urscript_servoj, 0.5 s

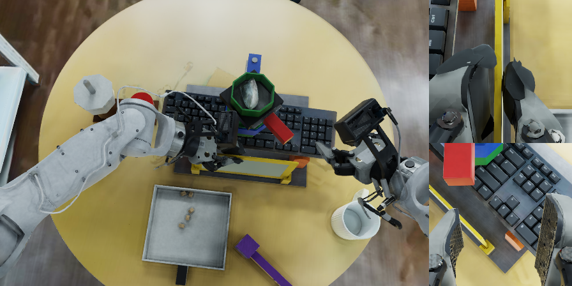R joints -20 -18 26 -119 -9 -1 40, 462 -157 314, 56 60 -58, 73 -68 0, 49. L joints 35 -56 -26 -79 43 -47 -17, 441 4 167, 4 -86 -51, -100 -6 1, 4. Camera 221 22 918, 31 5 -95, 16 -99 0
servoj([-0.3554, -0.3110, 0.4471, -2.0856, -0.1563, -0.0225, 0.6918]) # right
rq_move(151) # right
servoj([0.6139, -0.9831, -0.4554, -1.3830, 0.7563, -0.8271, -0.2944]) # left
rq_move(246) # left

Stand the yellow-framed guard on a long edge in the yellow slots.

rq_move(149) # right
servoj([0.5651, -0.9984, -0.3653, -1.3086, 0.7926, -0.8497, -0.1871]) # left
rq_move(255) # left
